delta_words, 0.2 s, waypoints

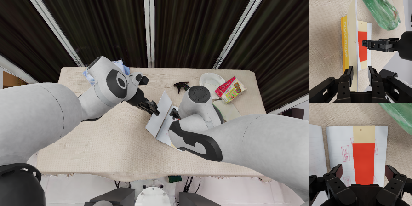R 140 799 236, 0 100 2, 89 1 -45, 82. L -7 708 256, 60 76 -26, 69 -65 -33, 29. Camera 862, 0 92 39, 100 0 0

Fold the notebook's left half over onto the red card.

R right 33 up 45 near 36 tipnear 1 ccw 1 close 1 L right 2 down 3 near 8 tipaway 2 cw 1 tipleft 7 close 1
